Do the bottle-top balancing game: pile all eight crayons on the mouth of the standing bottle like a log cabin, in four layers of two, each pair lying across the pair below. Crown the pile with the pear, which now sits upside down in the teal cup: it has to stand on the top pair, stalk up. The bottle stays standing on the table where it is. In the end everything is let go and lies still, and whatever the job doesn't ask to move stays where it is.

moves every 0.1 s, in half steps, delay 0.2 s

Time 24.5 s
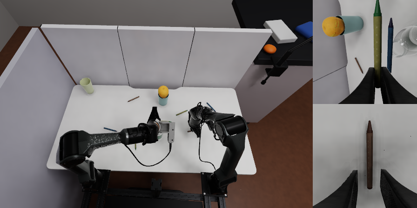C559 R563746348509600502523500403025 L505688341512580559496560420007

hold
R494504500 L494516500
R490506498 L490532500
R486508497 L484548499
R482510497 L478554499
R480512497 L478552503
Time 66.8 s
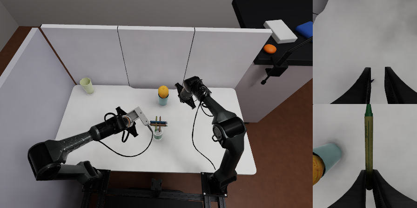C559 R544705376495596526557524421007 L467699347508587548561534429016

R460434454512476509494 L455534512491452482500
R453452444508474506494 L456538510491452484510
R451464440504472504494 L460542510489452485511
R451474438500472502494 L462544508489452485506
R455482438498472502494 L462544508491452484500
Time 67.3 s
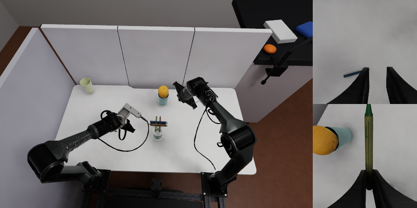C559 R537694369487594532567532433007 L456706349501590545585523452026

R457488438496472502494 L464542508491452484500
R459494438496472500494 L464542508491452486500
R461494440496472500494 L466542508491452486500
R463496442496472500494 L466540506491452486500
R465496444496472500494 L468540506491450486500
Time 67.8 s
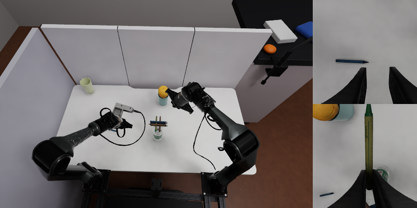C559 R529693359482595527578531445007 L447716350496592538598512482026

R465496446496472500494 L468538506493450486500
R467496448496474500494 L470538503493450486500
R467496450496474502494 L470538503493452486500
R470494451496474502494 L472538503491452486500
R472494453498474502494 L474536503491452488500
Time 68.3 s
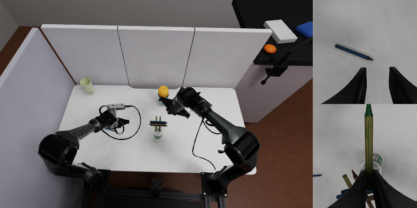C559 R522694350479595521587528459007 L440724349492595531599503517026

R474494455498476502494 L476536503491450488500
R476496457498476502494 L478534505493450488500
R476496459496478502494 L482530507495450488500
R478496461496478502494 L484528509495450488500
R480498465498478504494 L487526511495450488500
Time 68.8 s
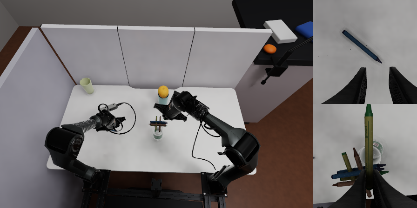C559 R517695343477596516592527473007 L435733347489597522587499549026

R482502467498478504494 L489524513496450490500
R483502471500480506494 L493522512496450490500
R481498475502482508494 L494522510496450490500
R485494483504488508494 L496514510498466494500
R485494487504488510494 L498510508498466494500
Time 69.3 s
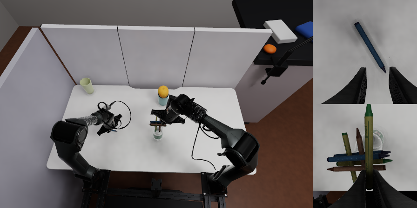C559 R514697338475596511595527485007 L433739346489599513565497576026

R487494489504488510494 L498510510496466494500
R487492489504490510494 L498508508496468494500
R487492489504490510494 L498510506494464496500
R487494489504490510494 L498510504494460496500
R488494491504490510494 L498510502494462496500
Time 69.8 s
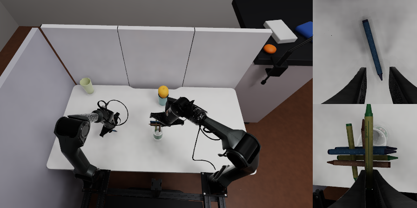C559 R513699337472595511595529491007 L433742347491599509546497589026

R490494491504492508494 L498508502494466498500
R490490492502494508494 L500504502496480498500
R492488494502496508494 L500500502496490500500
R494486494502498506494
R494488496502498506494 L498496502
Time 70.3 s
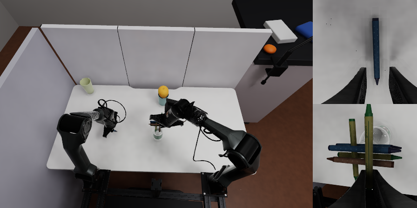C559 R511700336470595511595531496007 L434744346491600504529499596026

R496488496502498506494 L498496502
R496490496 L498496502
R496494498
R498496500
hold
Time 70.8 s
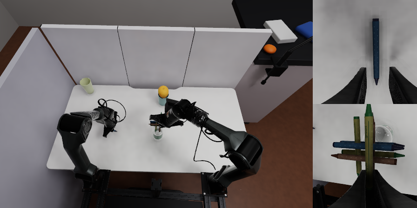C559 R511699335467594511594533497007 L434744347491600503528499596026

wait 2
R500502498 L506504498
R498504496 L510508496
R498508494 L512514495
R498510492 L514518495
R498512494 L514522495
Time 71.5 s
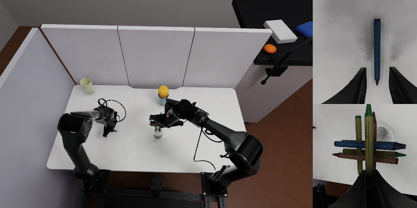C559 R511699335467594511594534497007 L434745346491600502526501596026

R498512496 L514524495
R498512498 L510522494
R500512498 L508520494
R500510498 L504516494
R500510498 L504514494
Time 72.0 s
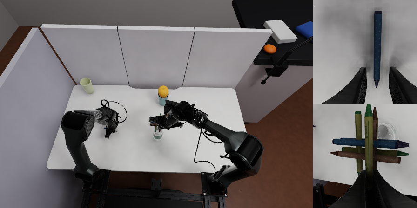C559 R510701334466593511594534498007 L436748346491600502525501597026

R500506498 L504508494
R500506500 L504506492
R500506500 L504504492
R500504500 L504504492
R500504500 L504504494
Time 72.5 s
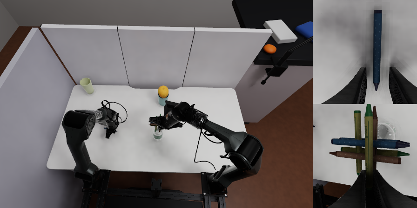C559 R510701334466593512594534498007 L436749346491600502525501597026

R500504498 L502504496
R500504500
R502504500
R502504500500500498514 L500500498500500500474
R500504500500500498509 L500500498500500500474
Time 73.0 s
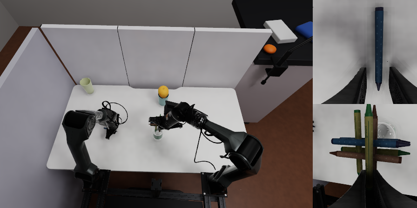C559 R510701334466593511594534497007 L436750345491600502527500596026

R500502500500500500505 L500500500500500500488
L500500500500500500494
L500500500500500500494
L500500500500500500494
hold
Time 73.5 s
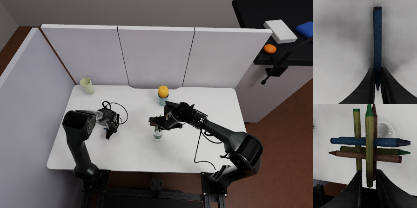C559 R510701334466593511594534497015 L436750345491600502527500596007

R504490500 L504480500500502500494
R508482498 L508460498502504498494
R514468497 L520434497504512496494
R518454495 L530418495506518494494
R518446495 L536418492506522492494
R528446503500500504500 L542418490506524492494
R537450510500500506500 L546416492506528492494
R539452512500500508500 L548418494506528490494
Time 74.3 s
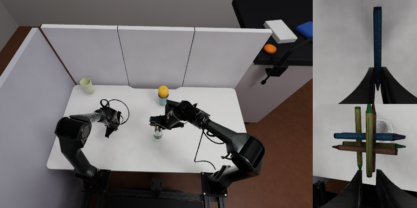C559 R512696333467594511594534497015 L441737344494600507538496592007

R541462518501500512500 L550416496508530490494
R545472526501500516500 L554416495507530488494
R541480526501498516500 L550424496508528490494
R543486524503500516500 L552422495507528488494
R543486526505500518500 L554420493507530488494
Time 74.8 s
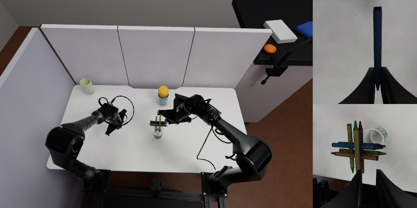C559 R521691338460591511591540496015 L449723343502599511556490583007

R537486524507502516500 L548428494508526490494
R537482526511502515500 L552426493507528488494
R539480528513504517500 L556424491507530488494
R533482524511502515500 L546434494507524488494
R533480524513504515540 L550432492507526488494
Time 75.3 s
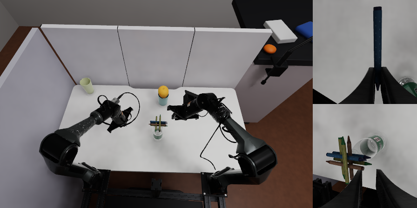C559 R529691344453587514587548496015 L458712342510599513570484570007

R537478526515504515540 L554430489507530486494
R529480521513504511540 L544442494507524488494
R531480521515504511540 L548442492507526486494
R535480522517506511539 L554440489507530486494
R541478526519508511523 L565434487509534484494
